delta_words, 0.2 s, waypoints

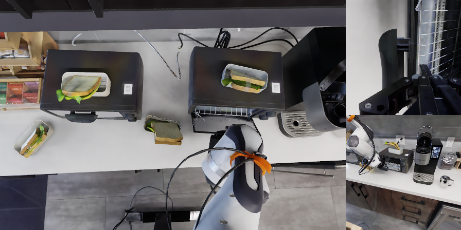R 241 824 125, 5 77 64, 7 -64 77, 1. Camera 963, 3 98 21, 100 -3 0

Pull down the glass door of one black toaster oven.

R left 5 down 32 near 33 tipaway 3 ccw 2 close 1
